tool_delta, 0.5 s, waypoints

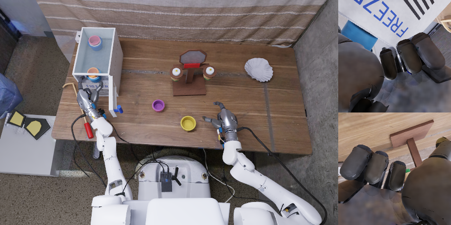R 225 1062 429, -54 70 46, -65 0 -76, 83, tips -61 -118 234, -63 -215 234, -22 -142 136, 2 -144 130, 17 -149 127. L -394 1049 602, 30 26 92, -95 1 31, 89, tips -84 120 213, -87 223 214, -40 149 120, -16 154 117, 1 158 112. Camera 1221, 1 93 38, 100 -1 0

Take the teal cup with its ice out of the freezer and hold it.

R500500500500500500502t500500500i500501500m500500500l500500500 L492499526500500500502t500501500i500499500
